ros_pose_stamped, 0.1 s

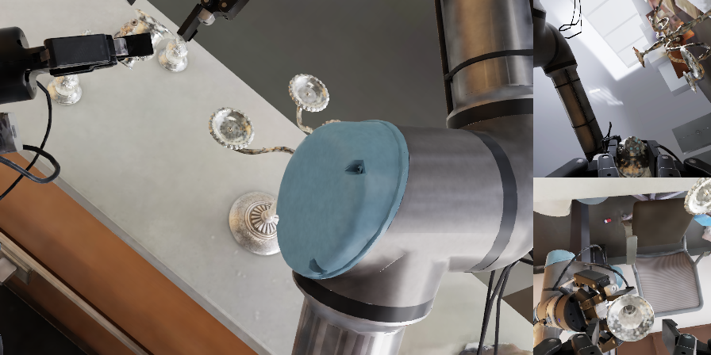R 450 -3 337, -80 29 -53, -42 -89 15, 68. L 426 3 308, 39 -88 27, 55 -2 -83, 34. Camera 0 -1 847, 50 -25 -83, 15 -92 36
right_pose: {position: {x: 0.4499, y: -0.0025, z: 0.3369}, orientation: {x: -0.844, y: 0.227, z: 0.484, w: 0.042}}
right_gripper: {position: 0.0680}
left_pose: {position: {x: 0.4258, y: 0.0030, z: 0.3085}, orientation: {x: 0.033, y: 0.603, z: -0.712, w: 0.359}}
left_gripper: {position: 0.0343}

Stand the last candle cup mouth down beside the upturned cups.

right_pose: {position: {x: 0.4534, y: -0.0042, z: 0.3387}, orientation: {x: -0.843, y: 0.227, z: 0.485, w: 0.042}}
right_gripper: {position: 0.0678}
left_pose: {position: {x: 0.4258, y: 0.0030, z: 0.3087}, orientation: {x: 0.033, y: 0.602, z: -0.712, w: 0.360}}
left_gripper: {position: 0.0000}
